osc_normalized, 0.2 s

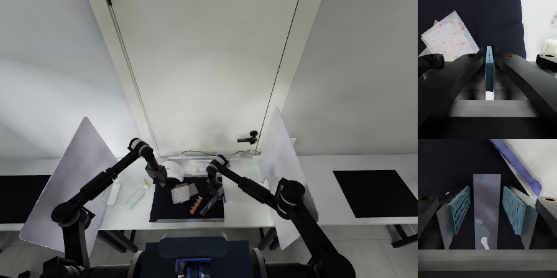R 487 -87 17, 8 -11 -99, -66 -75 3, 39. L 512 239 136, 7 -2 -100, 25 97 0, 0. Camera -67 -33 1206, 66 -1 -75, -1 -100 0

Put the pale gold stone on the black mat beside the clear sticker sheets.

[-0.007, 0.002, 0.003, 0.000, 0.000, 0.000, 0.02, 0.000, 0.000, 0.000, 0.000, 0.000, 0.000, 1.00]
